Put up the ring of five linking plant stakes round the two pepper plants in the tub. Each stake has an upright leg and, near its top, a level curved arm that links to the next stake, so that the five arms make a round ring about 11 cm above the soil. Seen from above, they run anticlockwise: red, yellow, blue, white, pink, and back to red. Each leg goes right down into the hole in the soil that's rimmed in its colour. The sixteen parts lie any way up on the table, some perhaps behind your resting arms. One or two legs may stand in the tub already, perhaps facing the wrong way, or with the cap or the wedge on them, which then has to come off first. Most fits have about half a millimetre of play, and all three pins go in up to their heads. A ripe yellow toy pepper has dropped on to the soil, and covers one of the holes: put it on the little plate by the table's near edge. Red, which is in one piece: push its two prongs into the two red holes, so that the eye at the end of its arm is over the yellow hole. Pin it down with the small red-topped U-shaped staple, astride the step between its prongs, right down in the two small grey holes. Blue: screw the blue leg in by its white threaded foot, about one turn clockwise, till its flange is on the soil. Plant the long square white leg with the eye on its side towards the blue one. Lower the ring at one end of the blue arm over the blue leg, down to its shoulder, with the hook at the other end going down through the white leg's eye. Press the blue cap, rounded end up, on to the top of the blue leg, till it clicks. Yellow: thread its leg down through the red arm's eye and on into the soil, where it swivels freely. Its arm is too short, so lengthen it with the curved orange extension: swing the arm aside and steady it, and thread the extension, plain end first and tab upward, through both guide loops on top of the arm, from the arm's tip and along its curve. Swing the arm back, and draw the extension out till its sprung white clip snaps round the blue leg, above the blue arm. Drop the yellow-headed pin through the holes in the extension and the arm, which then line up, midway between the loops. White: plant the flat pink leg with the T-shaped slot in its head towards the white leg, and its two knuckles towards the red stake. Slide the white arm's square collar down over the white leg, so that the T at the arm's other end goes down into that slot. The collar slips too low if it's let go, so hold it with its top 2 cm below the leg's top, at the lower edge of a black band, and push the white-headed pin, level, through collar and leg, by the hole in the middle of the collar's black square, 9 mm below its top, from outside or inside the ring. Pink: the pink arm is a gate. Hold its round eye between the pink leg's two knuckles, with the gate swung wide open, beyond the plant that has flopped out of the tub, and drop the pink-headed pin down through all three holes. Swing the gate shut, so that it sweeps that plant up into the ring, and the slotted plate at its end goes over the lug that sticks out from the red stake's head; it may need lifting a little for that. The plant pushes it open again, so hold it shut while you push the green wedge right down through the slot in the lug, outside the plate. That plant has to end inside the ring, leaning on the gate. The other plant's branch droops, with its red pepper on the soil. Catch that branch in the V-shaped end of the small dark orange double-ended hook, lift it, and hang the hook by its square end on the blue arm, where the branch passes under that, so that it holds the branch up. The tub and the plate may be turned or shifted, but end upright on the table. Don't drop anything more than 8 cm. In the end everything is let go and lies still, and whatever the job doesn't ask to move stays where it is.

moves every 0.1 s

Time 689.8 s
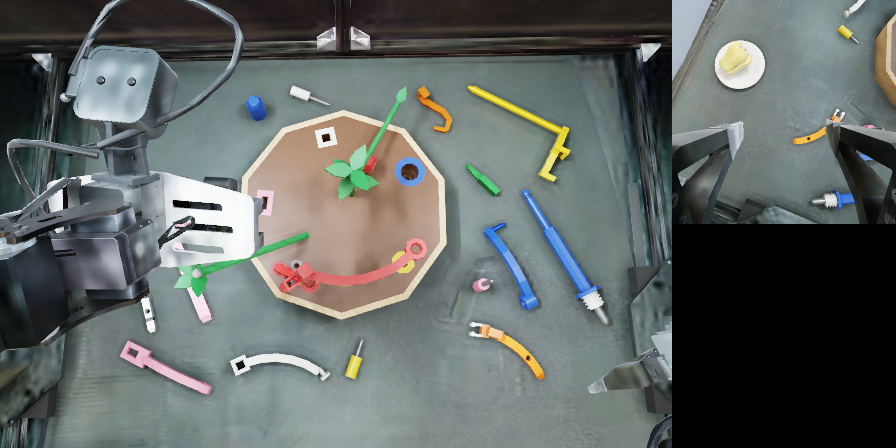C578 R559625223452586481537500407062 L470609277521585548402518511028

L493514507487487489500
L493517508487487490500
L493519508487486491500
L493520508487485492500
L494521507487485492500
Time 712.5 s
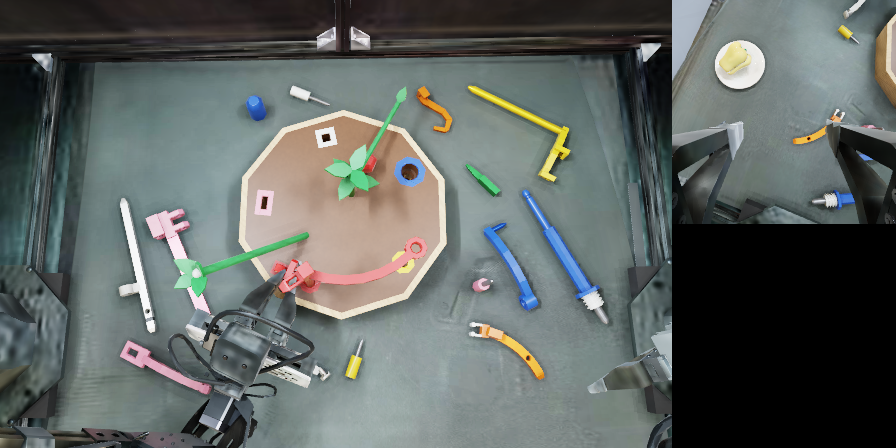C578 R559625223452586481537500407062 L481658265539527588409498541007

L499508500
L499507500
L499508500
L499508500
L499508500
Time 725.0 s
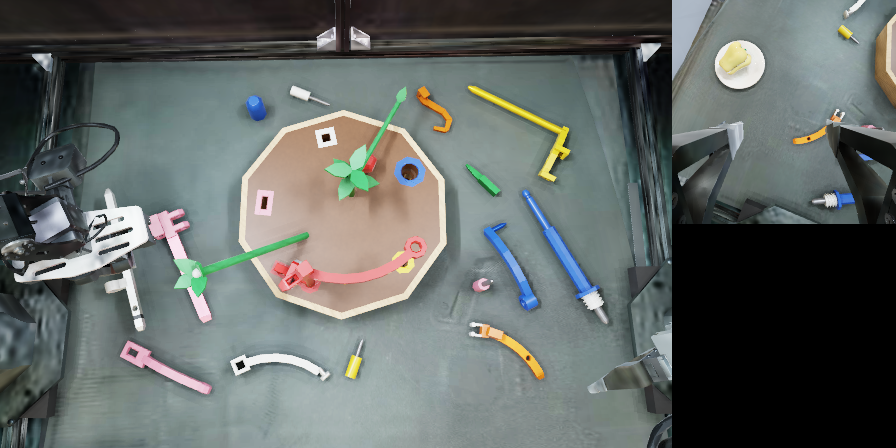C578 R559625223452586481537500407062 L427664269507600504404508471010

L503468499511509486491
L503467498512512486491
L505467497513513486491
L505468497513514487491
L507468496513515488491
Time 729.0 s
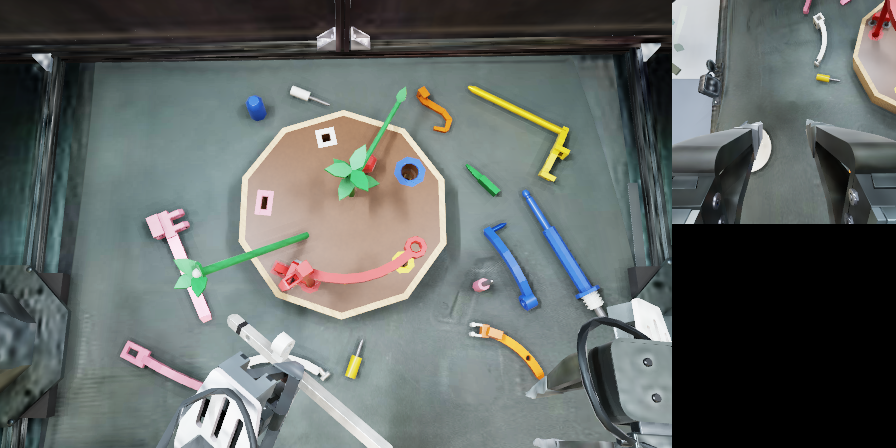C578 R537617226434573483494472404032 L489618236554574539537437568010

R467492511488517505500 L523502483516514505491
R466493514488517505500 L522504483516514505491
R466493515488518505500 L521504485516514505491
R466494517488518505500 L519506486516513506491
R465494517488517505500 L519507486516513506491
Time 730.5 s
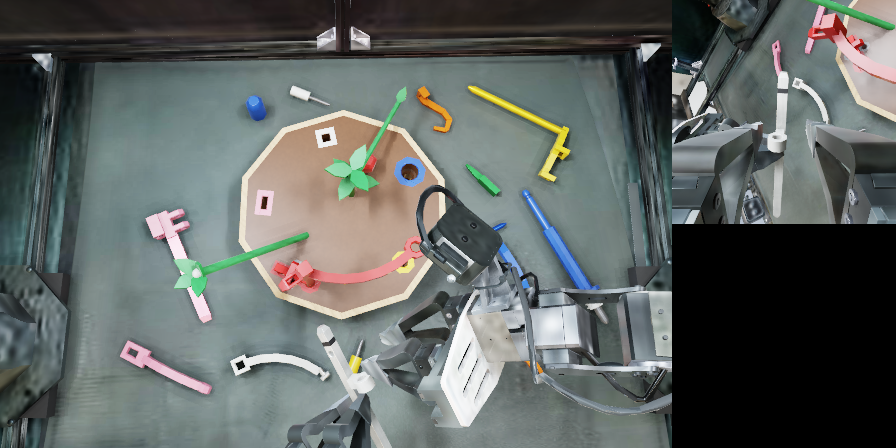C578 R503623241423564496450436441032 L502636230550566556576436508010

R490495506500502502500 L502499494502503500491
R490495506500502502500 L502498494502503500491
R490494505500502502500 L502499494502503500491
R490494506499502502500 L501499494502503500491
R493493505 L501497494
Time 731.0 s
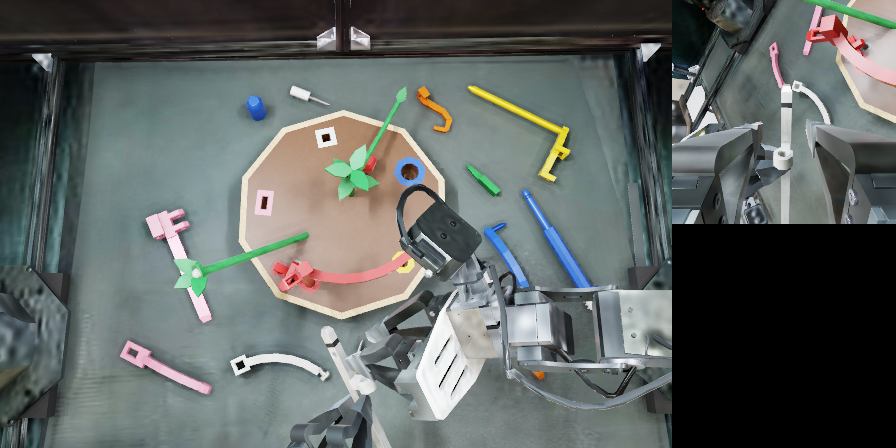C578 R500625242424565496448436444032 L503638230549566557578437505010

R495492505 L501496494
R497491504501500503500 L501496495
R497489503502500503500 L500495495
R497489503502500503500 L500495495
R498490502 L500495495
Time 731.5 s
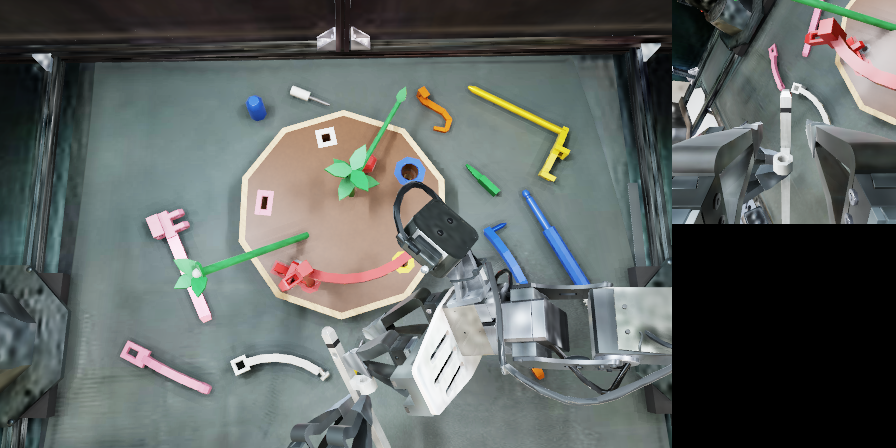C578 R500625242424565496448436444032 L503638230549565557578437505010

R498490502 L501494495
R498490502 L501495495
R498490502 L501494494
R498490502 L501494495
R498490502 L501494495
R497490502501500503500 L501494494
R498491502 L501494495
R499492501 L501494494
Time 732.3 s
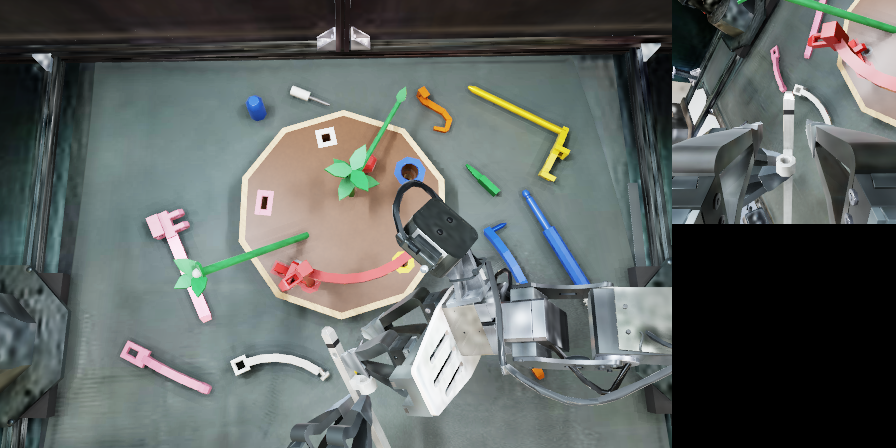C578 R499624243423564497448435444032 L503638230549565557578438504010

R500494501 L501494494
R500494501 L501494495
R499493501 L501494495
R499493501 L501494494
R499493501 L501494495
R499493501 L501494494
R500494501 L501494495
R500494501 L501494495
R500494501 L501494495
R500494501 L501494494
R500494501 L501494495
R500496501 L501494495
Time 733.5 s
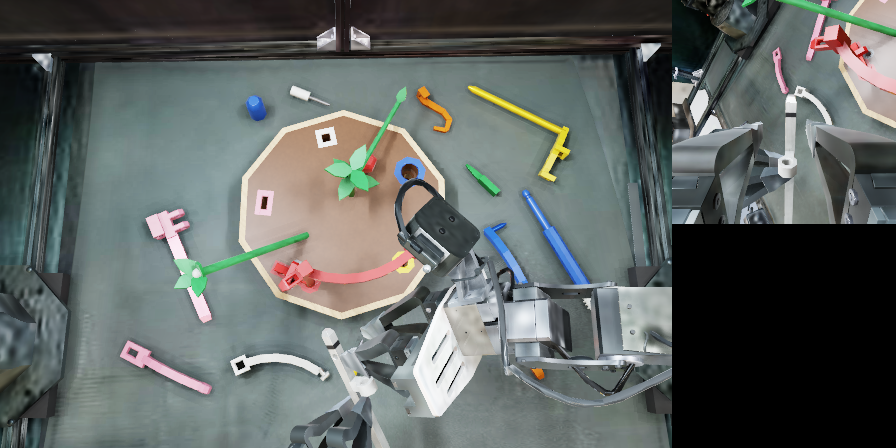C578 R499623243423563497449435443032 L503638229549565557578437504010

R500498501 L501494496
R500498501 L501495496
L501495497
R497501501 L501495496
R495503501 L500495496
R495504501 L501495496
R494507501501500499500 L501495496
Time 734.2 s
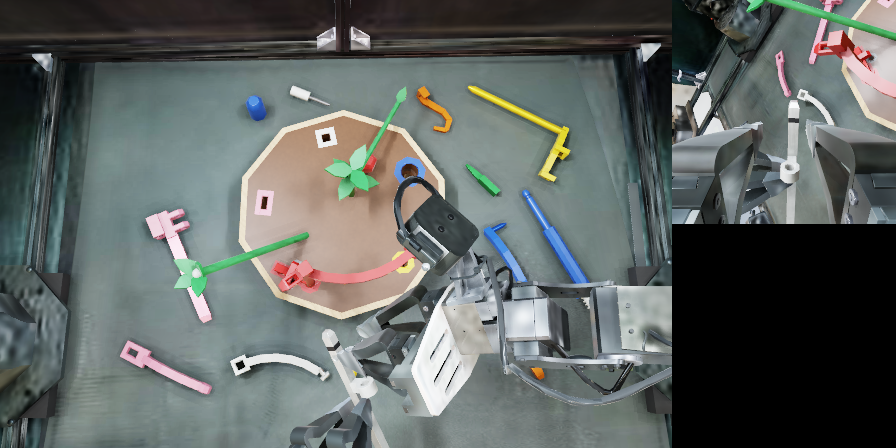C578 R498622243422562497450434443032 L503638229550565557578437504010

R493509501502500499500 L501496497
R494508500 L501495497
R494509499 L501495498
R493509498501500499500 L501495498
R495508498 L501495498
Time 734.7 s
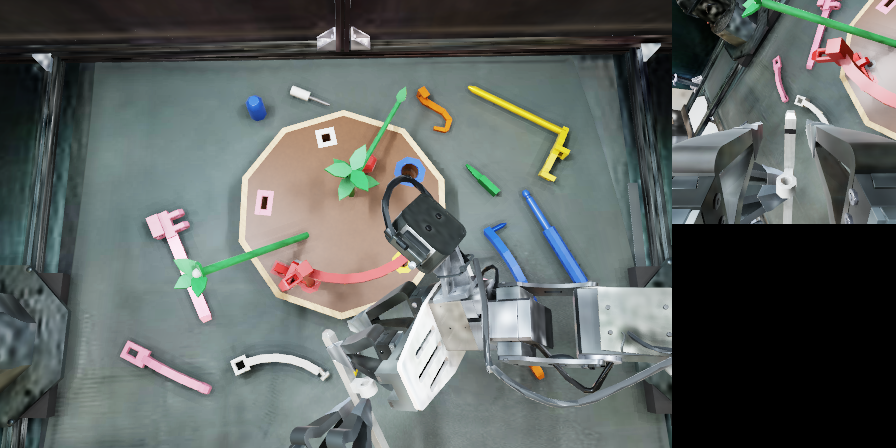C578 R496624244422562500449435443032 L503638229550565557578437504010

R494509497501500499500 L501495498
R494510496502499499500 L501495498
R494509496 L501495498
R494508496 L501496499
R494509497501499499500 L501496499
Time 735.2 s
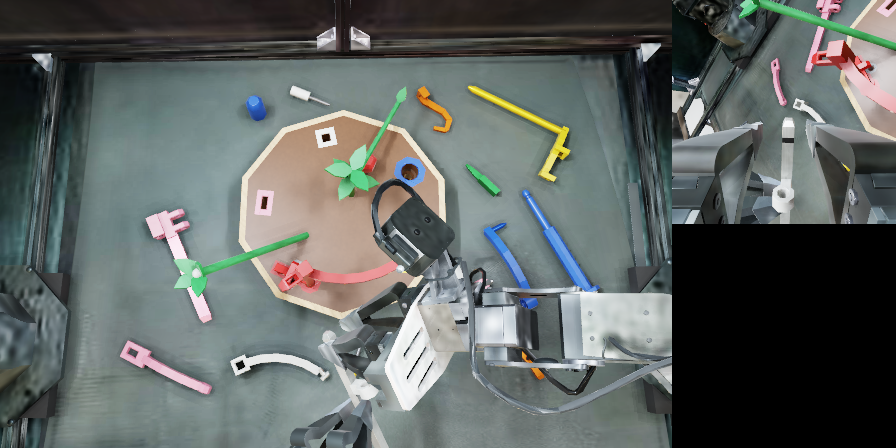C578 R494626245421562501449436442032 L503638228550565557578437503010

R494508497 L500496499
R494509496501500499500 L500497499
R493509496 L500496499
R494508496502499500500 L500496499
R496506496 L501496500
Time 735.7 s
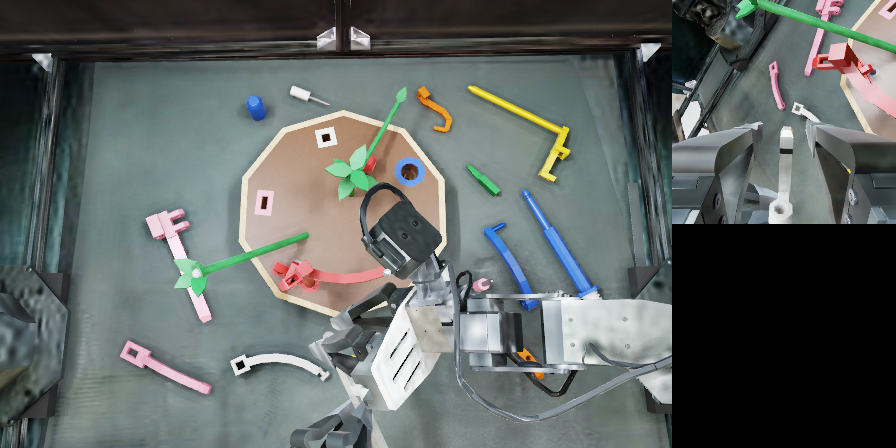C578 R492628245421561502449437441032 L503638228550565557578437503010

R499505495 L501496500
R500505496 L501496500
R500506496 L501496500
R500506496 L501495500
R500506496 L500497500
R500506496 L500498501
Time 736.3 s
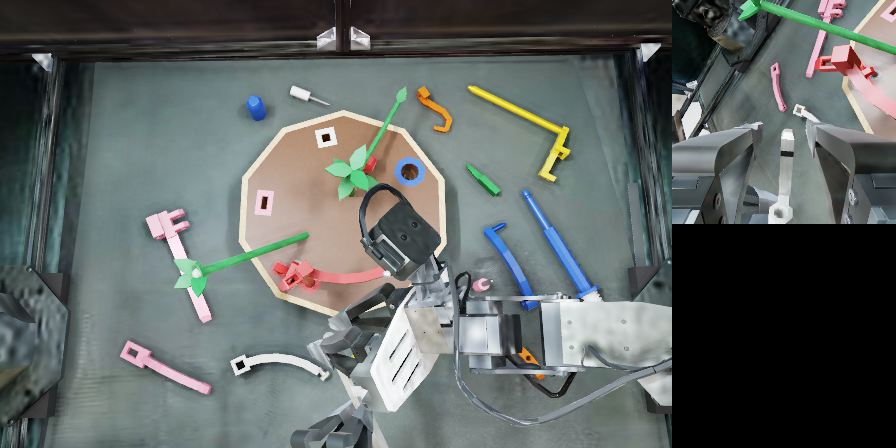C578 R491628245421561503450437441032 L503637228551565557577437503010

R500506496
R500505496
R500503497
R501502500
R501502500
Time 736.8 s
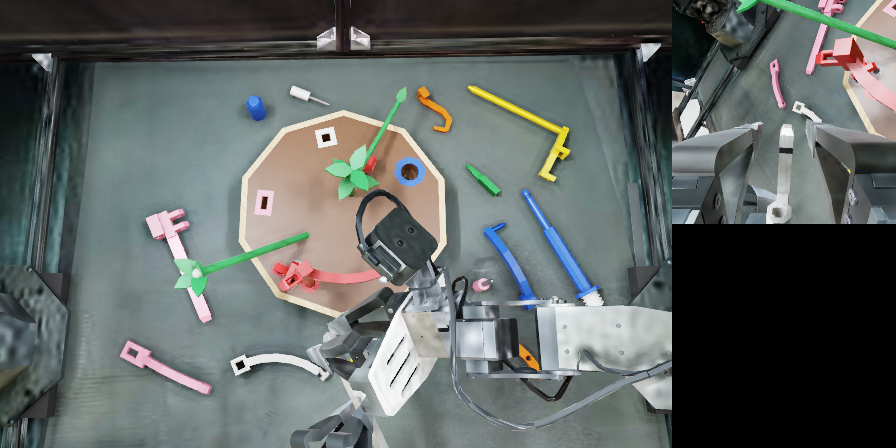C578 R491629244421562502450438440032 L503637228551565557577437503010

hold
hold
R501501500500500499468
R501501500500500499468
R501500500500500499481
R500500500500500500492
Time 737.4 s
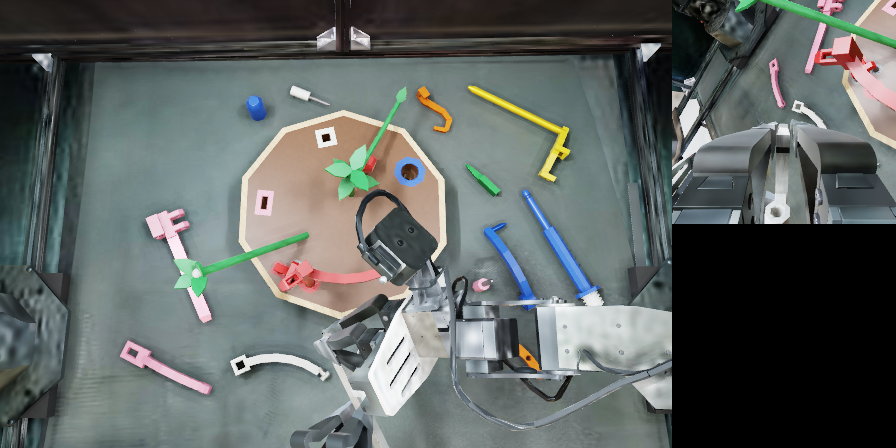C578 R491629244422562502449438441009 L503637228551565557577437503010

R500501500500500500492
R500500500500500500492
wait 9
L500500500500500501516
L500500500501500501516
L500500500500500501512
hold
hold
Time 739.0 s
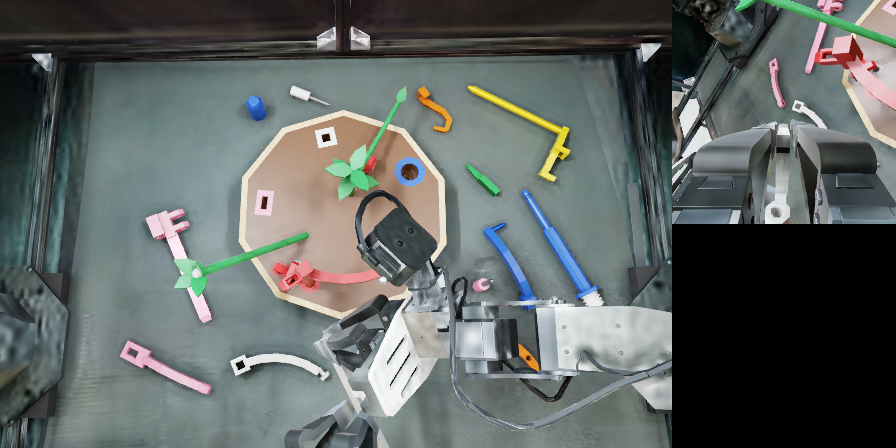C578 R491629244422562502449438441009 L503637228551565557577437503024

hold
hold
L496495495
L492491491
L490487488
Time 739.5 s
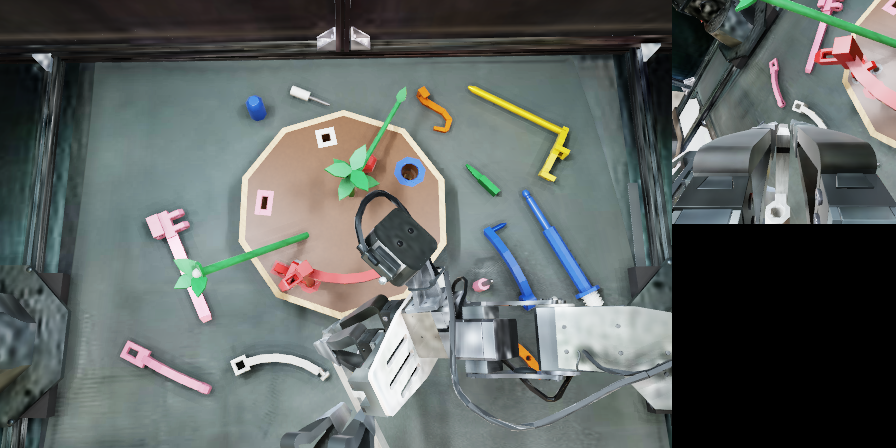C578 R491629244422562502449438441009 L501635227550565557578437504024

L489486485
L489486485
L488486486
L492491490
L497496494
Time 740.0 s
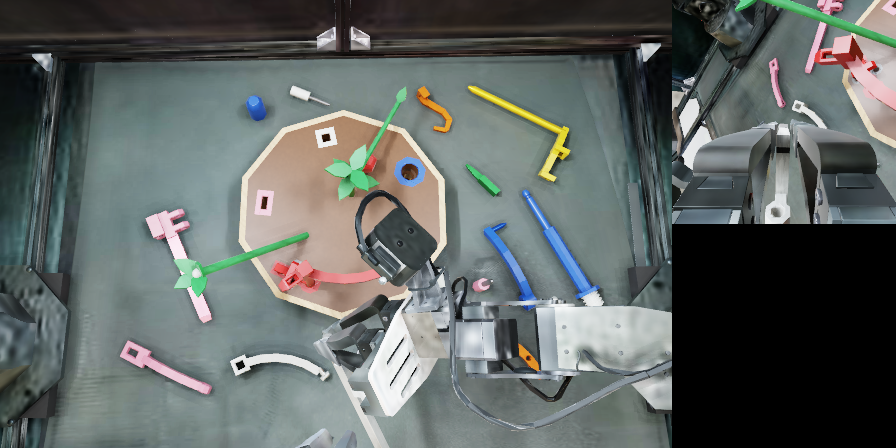C578 R491629244422562502449438441009 L497630222550565557578437504024

L499500498
hold
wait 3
R498486504501500504492 L497490501497499497500
R496472508502500508492 L493479503493498495500
R493460515504501513492 L486478507489496495500
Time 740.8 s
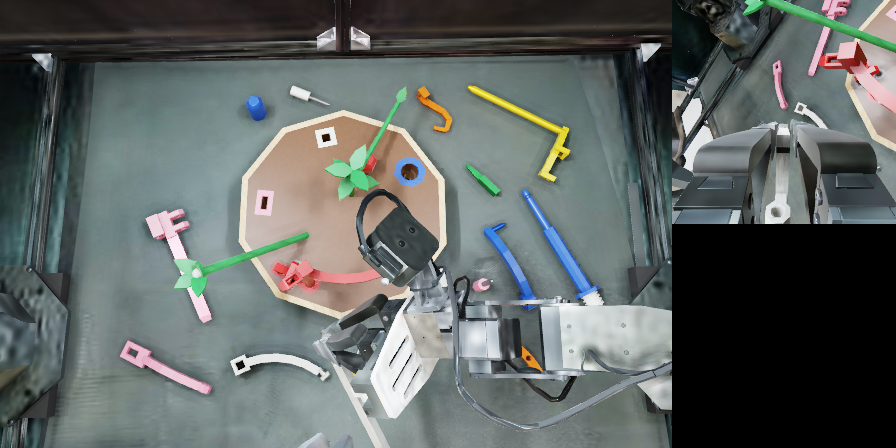C578 R491626244420559502452437439009 L496624222552566554575434508024

R491453523506502515492 L481485510487494497500
R491455525507502515492 L481491511487494498500
R492455528508502515492 L479496513486493499500
R492456528509502516492 L477499514486493500500
R493458527509502515492 L477501512487493500500
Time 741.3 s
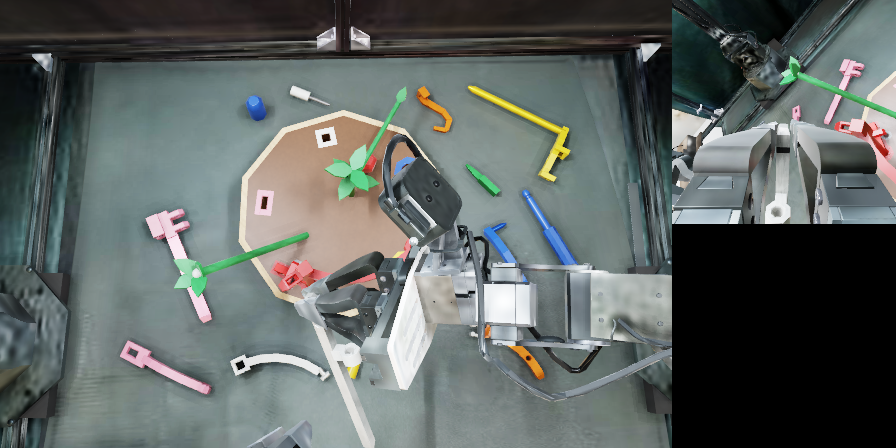C578 R487611254410542509463436432009 L487618225551574544571435527024

R495458528510502515492 L475504511486493501500
R496456529511502515492 L473506511485492501500
R497459526510501514492 L477507510487493501500
R498459526511501514492 L475508508487493501500
R500457527512500515492 L472510506485492502500
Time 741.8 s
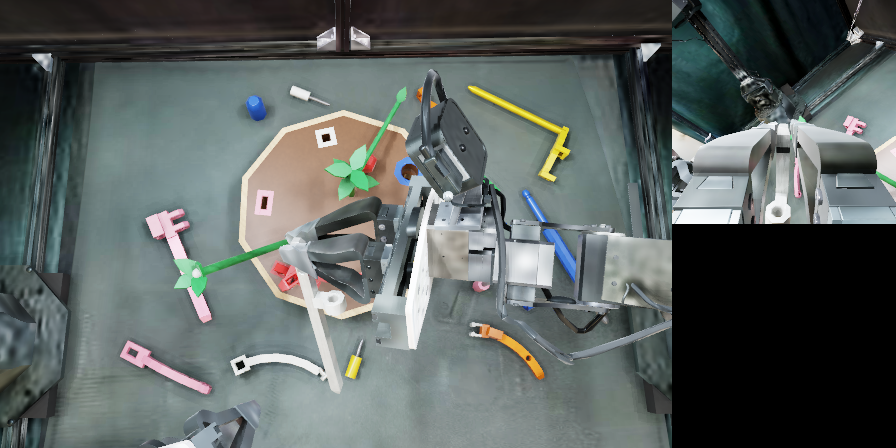C578 R486597264404523515474441423009 L476618228549581532567442547024

R501462524511500513492 L477510505487493502500
R502462525513499513492 L475512505486492502500
R501459525515499514492 L471514504484491502500
R501467520511499511492 L478513503488493503500
R501469522513499510492 L477514502488493503500
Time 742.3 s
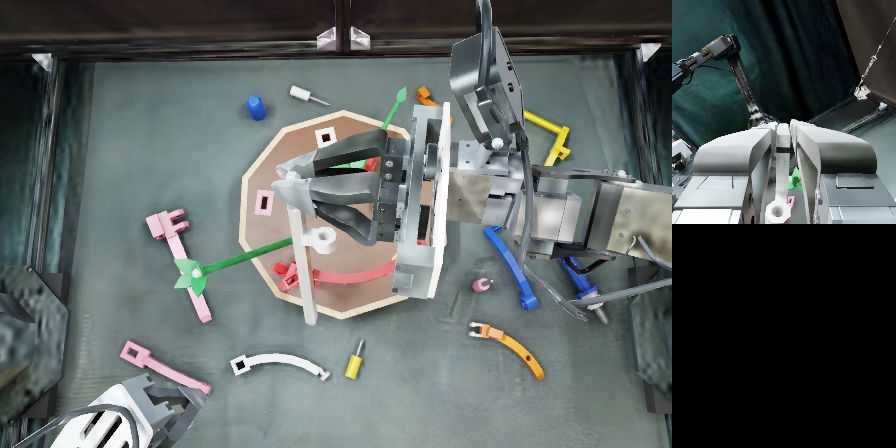C578 R486584273401504516484454413009 L464619230546587518561454565024

R500470525516498511492 L472516500485492503500
R499474531518497511492 L467516499481490502500
R498481535519496510492 L467516498480489503500
R496494537520494507492 L468517496480489503500
R495503539521492505492 L469518494481490503500
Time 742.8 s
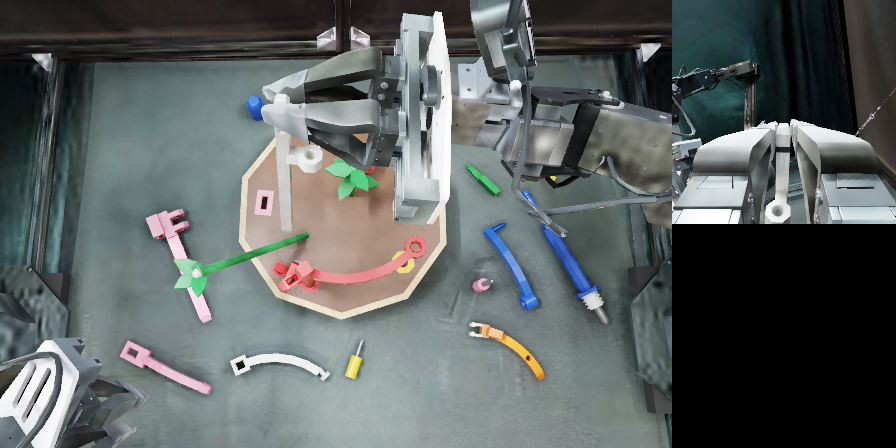C578 R484578285401488507496479402009 L450621228546589499550475583024

R497515538517492502492 L474517493483491503500
R499522536513493500492 L478516493485492503500
R499524533510493499492 L481516493487493503500
R501527530508493498492 L484515494489494503500
R504528528506493498492 L487514494490494503500
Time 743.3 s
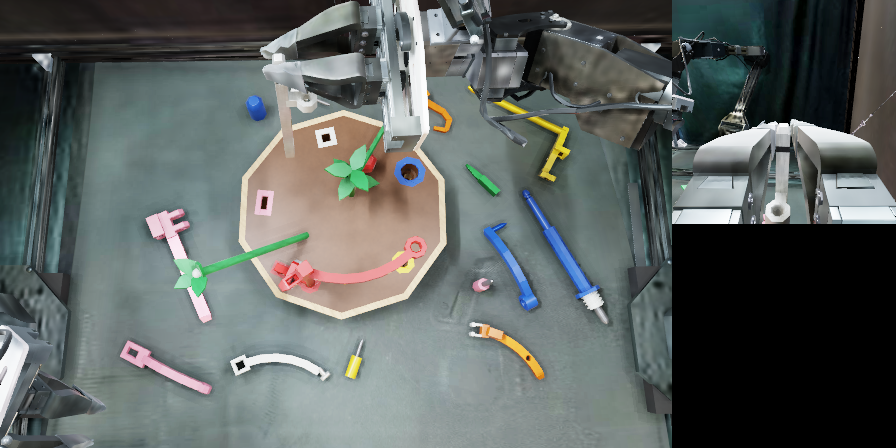C578 R483590298401490492508499400009 L441623226548586485541493591024

R507530529505494498492 L488514495490494504500
R509531526503494498492 L493513496494496504500
R510529523502494497492 L498512499498497504500
R510524520501495498492 L501512499500499504500
R508518517500497498492 L501511499500500504500
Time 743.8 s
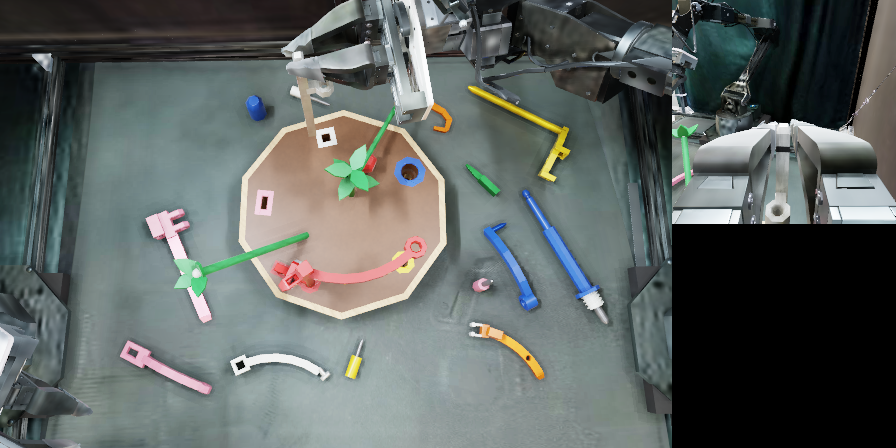C578 R485605306402496482518504402009 L438624225549585480538500593024

R507514513499498499492 L502511498500500504500
R506511510498499499492 L502510499500499504500
R505509508 L502511500501499504500
R504506508498500500492 L502511500501499504500
R504504508 L502511500501500504500
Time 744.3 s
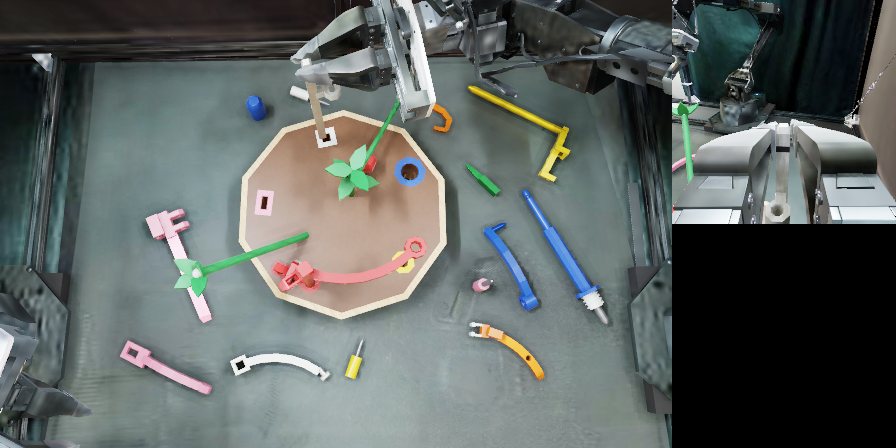C578 R487612308402499478522502402009 L438624225549585480537500593024

R504502508498501500492 L502511499501500504500
R504502508 L502511499501499504500
R505502508 L502510500501499504500
R504501507498501501492 L502510499500500504500
R504499507 L501511499500500504500
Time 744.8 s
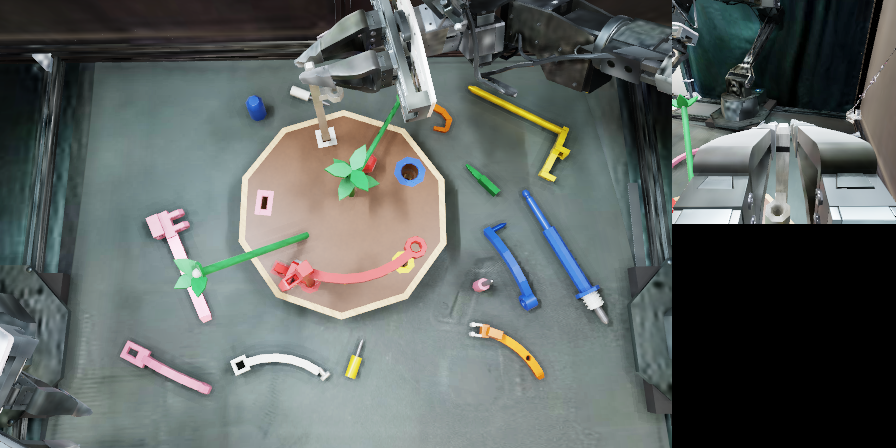C578 R487614309403500477523501403009 L438624225549585480537500593024

R504498507 L502510499501500504500
R503495506 L502512500501500504500
R503495506 L502511499501500504500
R502494506 L502511499501500504500
R502495506 L502511500501500504500
R502495505 L502511499501500504500
R503493506 L502511500501500504500
R502494506 L502511500501499504500
R502493505 L502511500501499504500
R503493506 L502511499501500504500
R502494506 L502511499501500504500
R502494506 L502511499501500504500
R502494506 L502511499501500504500
R502493505 L502511499501500504500
R502494506 L501511499501500504500
R502494506 L501511499501500504500
R502495505 L501511499501500504500
R502494504 L501511499501500504500
R502495505 L501511499501500504500
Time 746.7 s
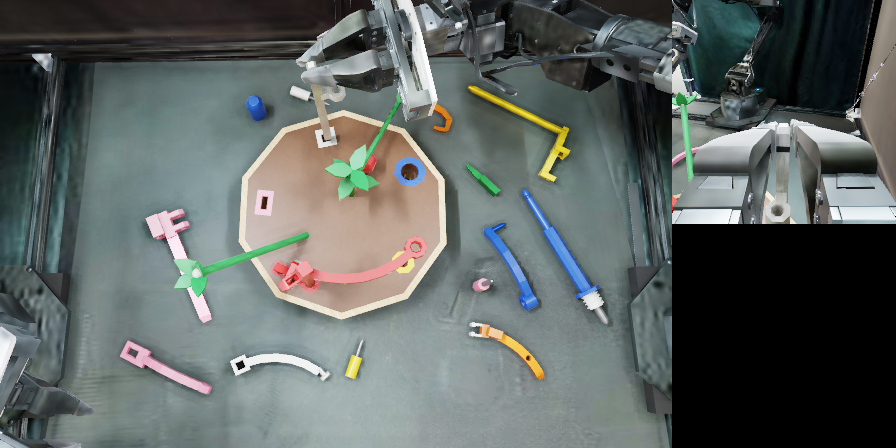C578 R488615309403500478522501403009 L438625225548585480538500593024

R502495505 L502509499500499504500
R502494504 L502507498500500503500
R502495504 L502507499
R502494504 L502506499
R502494504 L502507500
R503495504 L501507499
R504496505500503503492 L502506499
R504497506500503504492 L501507500
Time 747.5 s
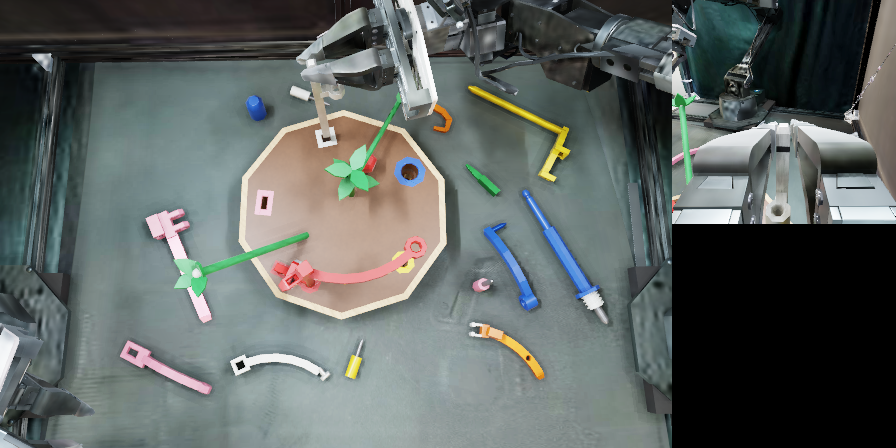C578 R488614310402499478522502402009 L438625225548586480538500593024

R506500505500504504492 L502506499
R506503504499503503492 L501507500
R506504503499503503492 L502506500
R505503503498503502492 L502506499
R505503504497502501492 L502506499
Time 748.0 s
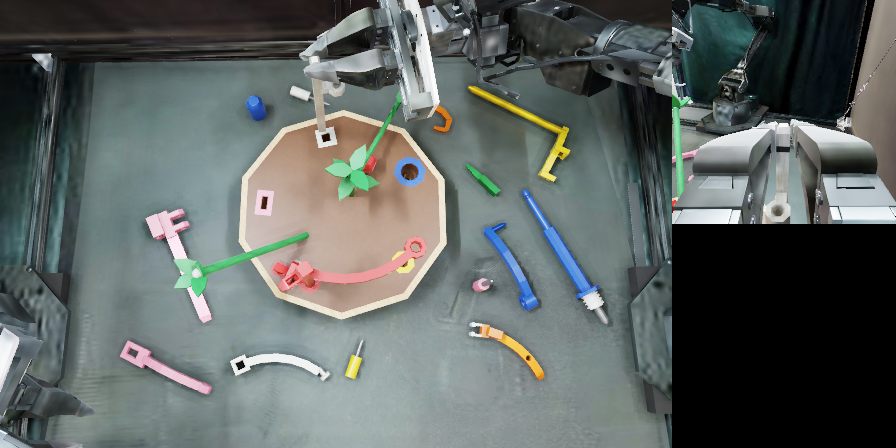C578 R488614310402495481519505402009 L438625225548586480538500593024

R504503503497502500492 L501507500
R504502503 L502506500
R504503502 L501507500
R504501502 L502506499
R503502502 L501507500
R503501503 L502506499
R504501502 L502506499
R504501502 L502506499
R503502502 L501507499
R503501503 L501507499
R503500502 L501505500
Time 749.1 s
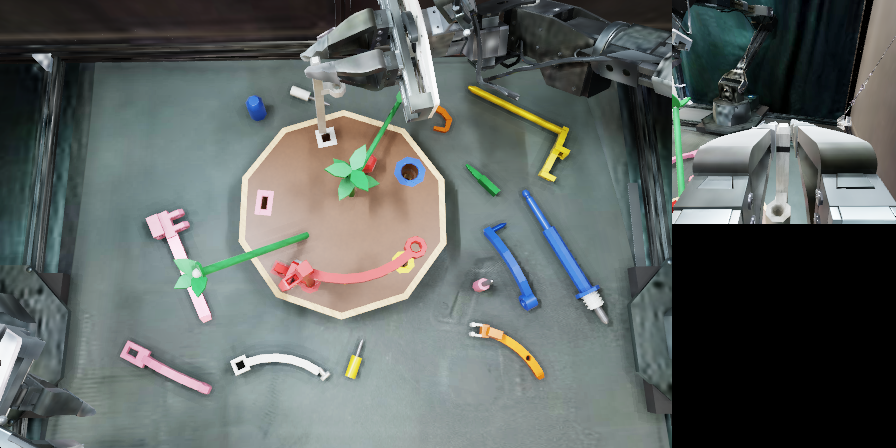C578 R489615311402495481519504402009 L438625224547586480538501593024

R503501502 L501505500
R503501503 L501505500
R503501503 L501505500
R503501502 L501504500
R503500502 L501504500
R503500502 L501504500
R503501502 L501504500
R503501502 L501504500
R503501502 L501505500
R503499502 L501505500
R502498501 L501503500
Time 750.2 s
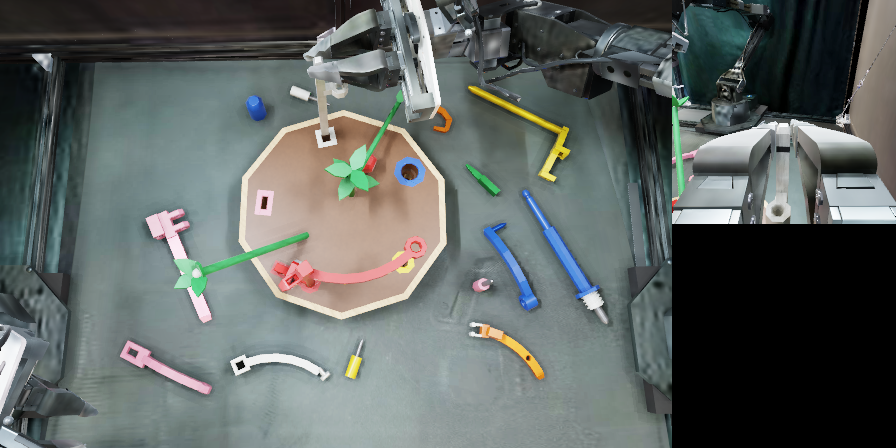C578 R489616311402495482518502402009 L438626224546586480538501593024

R501498500
R500497499
R500497500
R500497500
R500497500
R500497500
R500497498
R500498499
R500497499
R500498499
R500497500
R500497499
R500497500
R500497499
R500497499
R500497499
R500497499
hold
R500498499
R500497499
R500497499
R500497500
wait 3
R500500499
R500501498499499500492
hold
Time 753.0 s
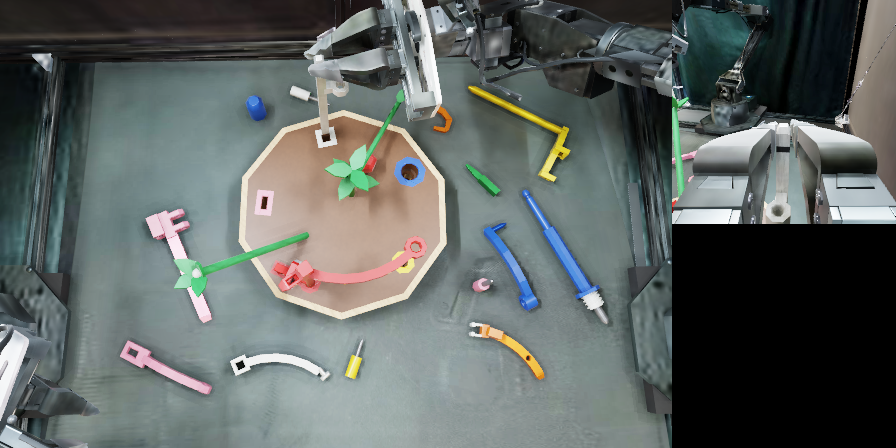C578 R489615311402494482517502402009 L438627224546587481537501593024

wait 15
R500501500
R500503500
R500503500
R500504501
R500505502
R500506502
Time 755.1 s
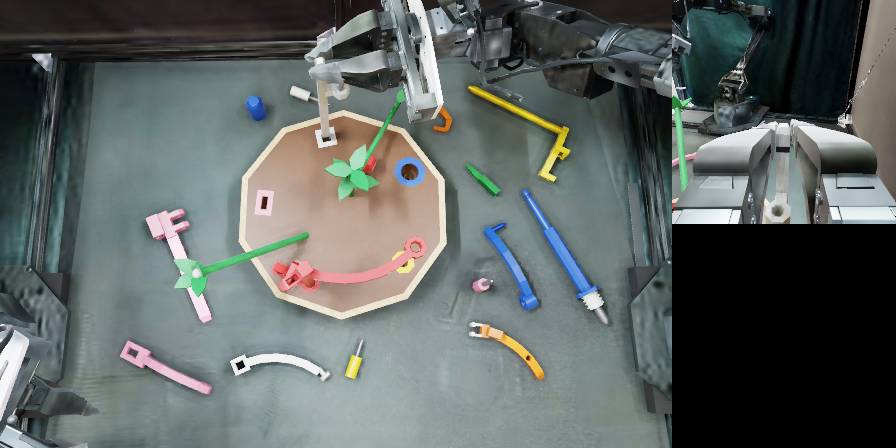C578 R490616311402494482518502402009 L438627224546587481537501593024

R500506502
R500506502
R500507501
R500509502
R500511501
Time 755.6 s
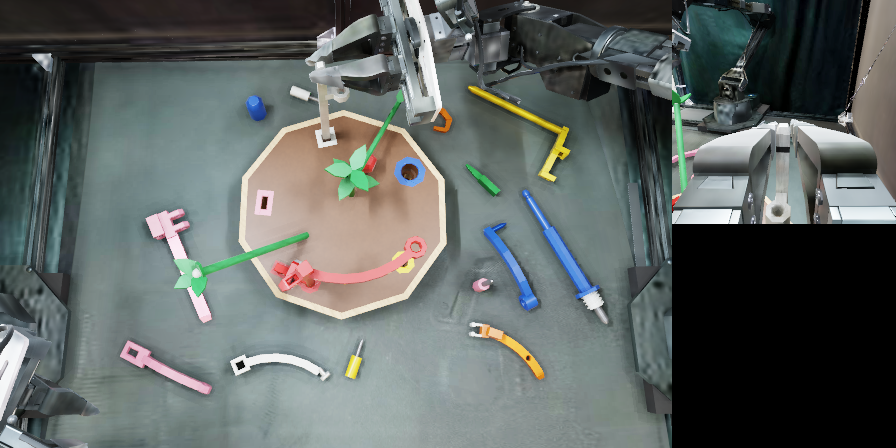C578 R490618311402494481518502402009 L438627224546587481537501593024

R500511501
R500511501
R499510501
R499510501
R500511502
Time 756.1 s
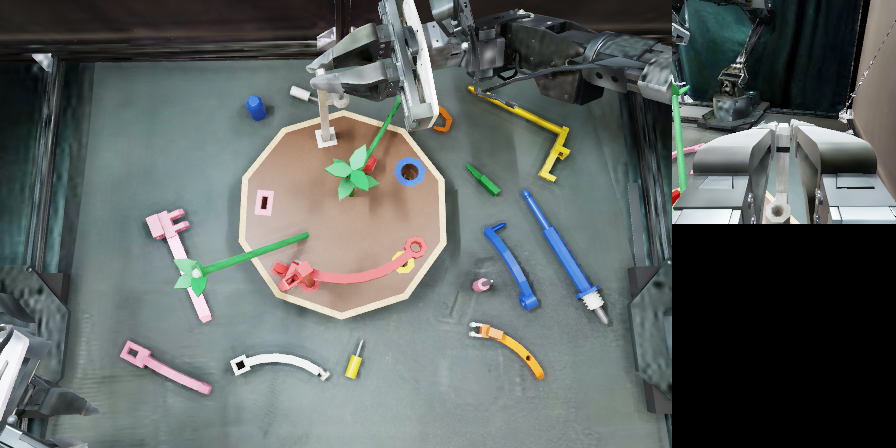C578 R489621311402494481519501402009 L438627224546587481537501593024

R500511502
R500511501
R500511501
R500511501
R500511502
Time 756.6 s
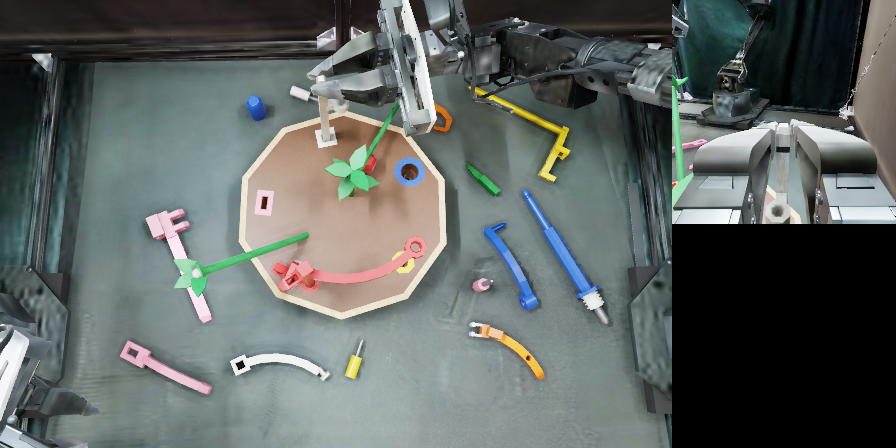C578 R489625311402494481519501402009 L438627224546587481537501593024

R500511501
R500511501
R501511502
R500512502
R500515502
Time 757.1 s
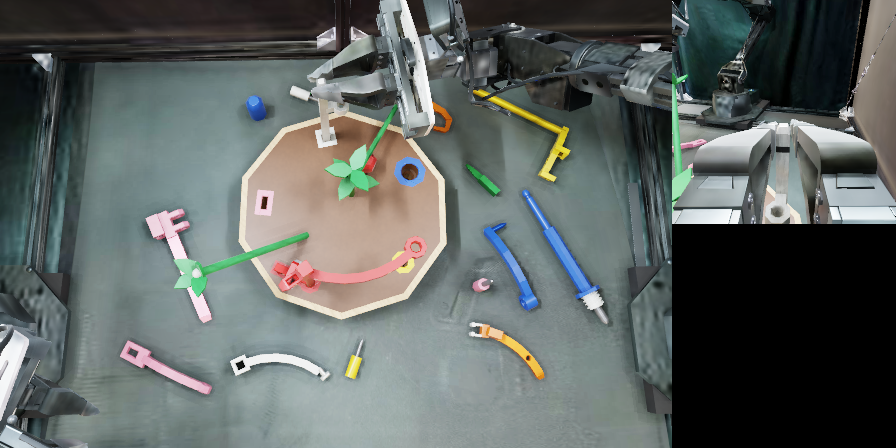C578 R489626311402492481519502402009 L438627224546587481537501593024

R500516501
R500500500500500500492
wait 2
R500502500
R500502500500500499514
R500502500500500499514
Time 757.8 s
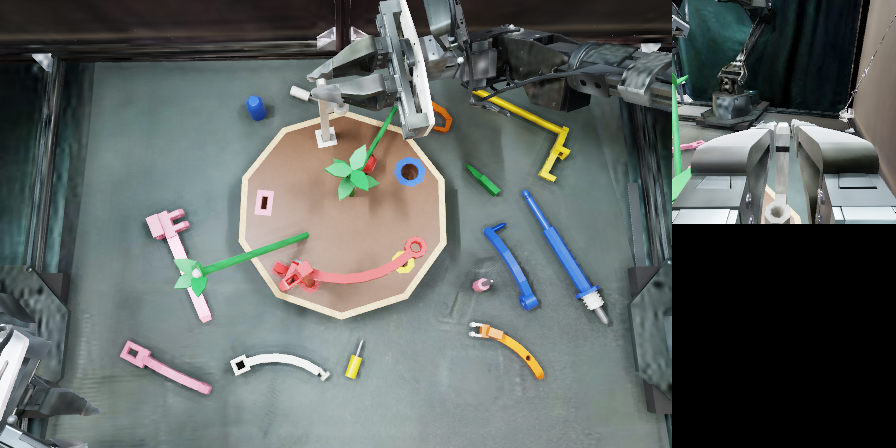C578 R489626311402492481519502402015 L438627224546587481537501593024

R500501501500500500511
hold
hold
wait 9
R509500502
R517502504
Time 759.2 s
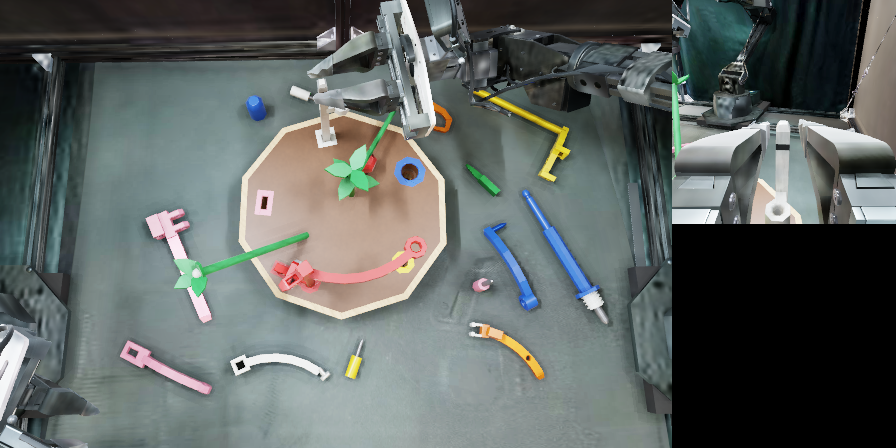C578 R490627311402491481519502402021 L438627224546587481537501593024

R524502505
R527500505
R525487497502501500500
R523475490503502501500
R521477486501508497500
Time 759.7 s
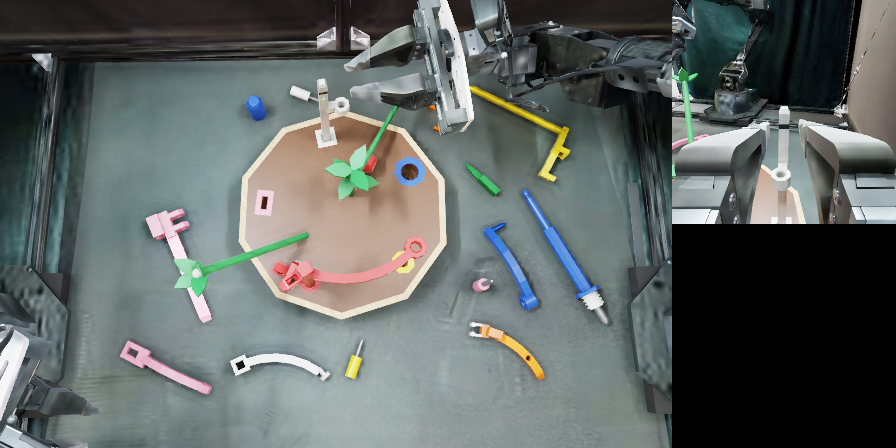C578 R501625312402492484516502401021 L438627224546587481537501593024

R520486486499513493500
R521496487497517489500
R521500486497518488500
R522503483497518488500
R524506482497518487500
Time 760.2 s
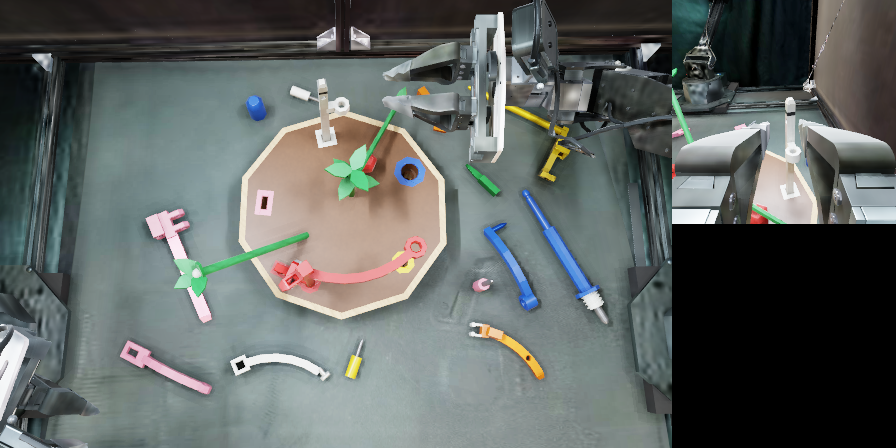C578 R510623308401507511489498401021 L438627224546587481537501593024

R526509481496518487500
R528512481495518486500
R531516479494516485514
R534517479494516485514
R535520478493515485508
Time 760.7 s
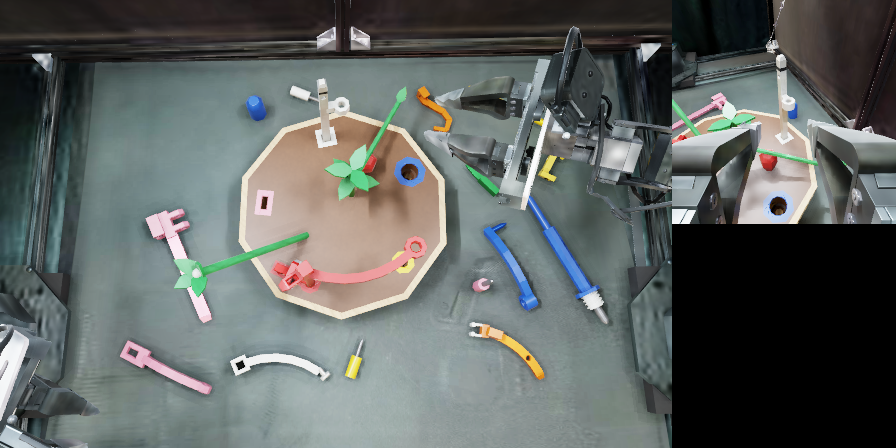C578 R523627301411528535462496407034 L438627224546587481537501593024

R536522477492514486500
R526518481493509489500
R526519482492508490500
R530522481491509489500
R527520481492508490500
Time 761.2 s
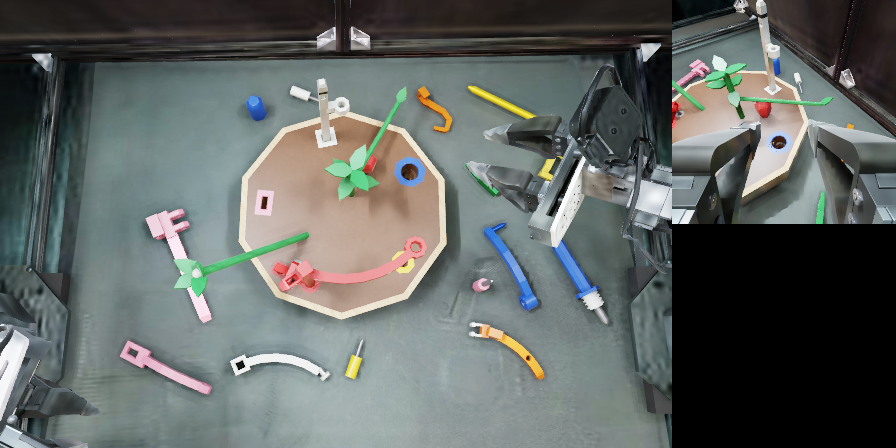C578 R536633294423545545447493416035 L438627224546587481537501593024

R527521480491507488500
R530524479489508487500
R525520483491506489500
R526521483489506488500
R529523481486507487500
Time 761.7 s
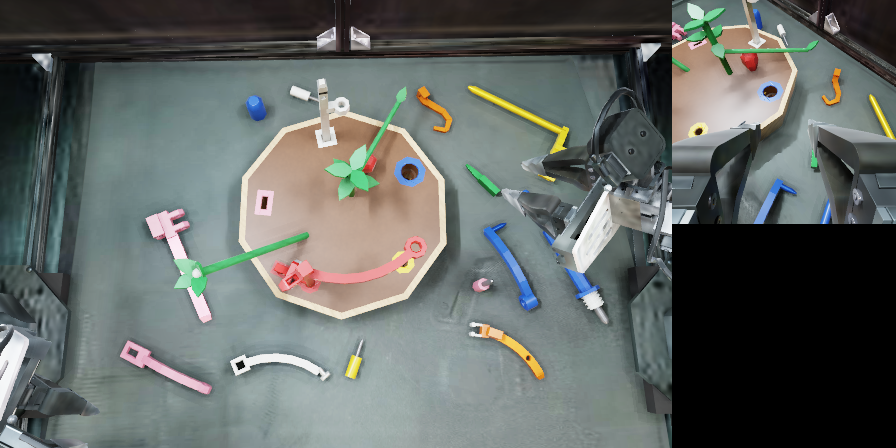C578 R547640287436562546436491424035 L438627224546587481537501593024

R530525479483508485500
R529525479483509485500
R526522482483508484500
R523519484484507485500
R519515486484507486500
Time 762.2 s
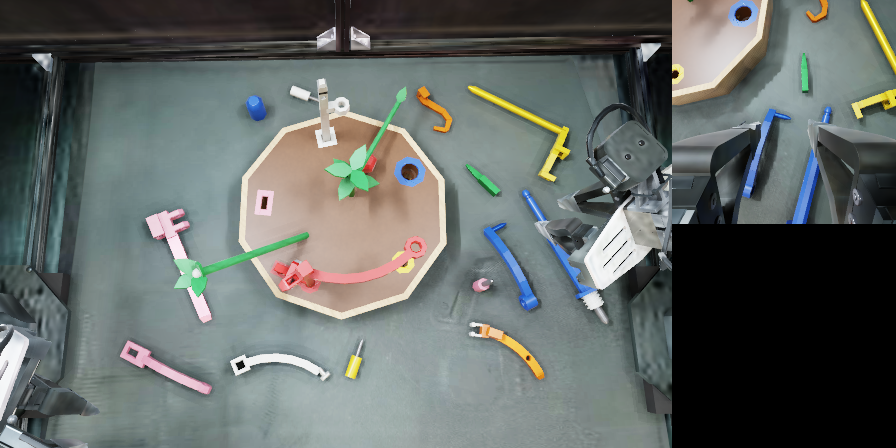C578 R559649279457583534425487435035 L438627224546587481537501593024

R518514488484508486500
R516513491484508485500
R516513492484508485500
R514513493484508486500
R513512493484508486500
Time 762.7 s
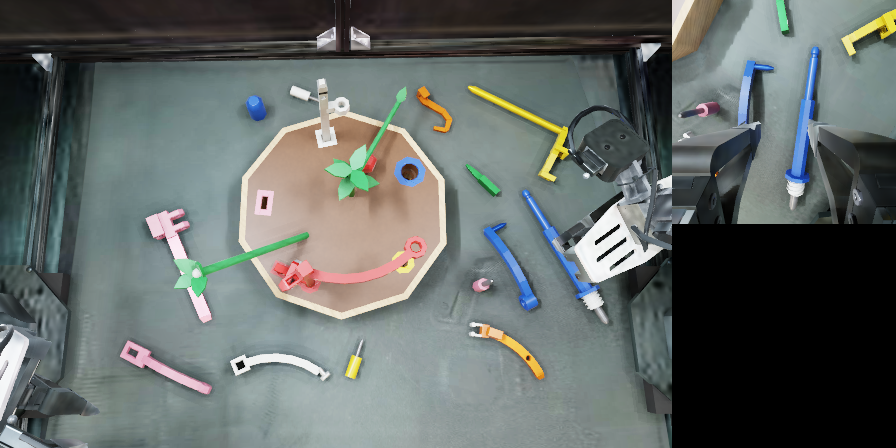C578 R567656274478596516415489449035 L438627224546587481537501593024

R514514493484507486500
R514514493486506487500
R511512495490504490500
R508511497493502492500
R506510498495500493500
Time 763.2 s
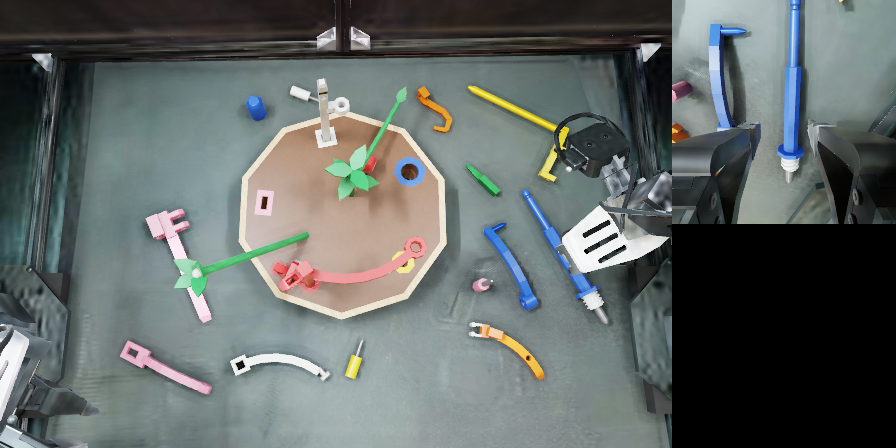C578 R572661271493600500410494457035 L438627224546587481537501593024

R504509499496499494500
R503509500497499495500
R504508500497499495500
R504508500497500495500
R504508500497500495500
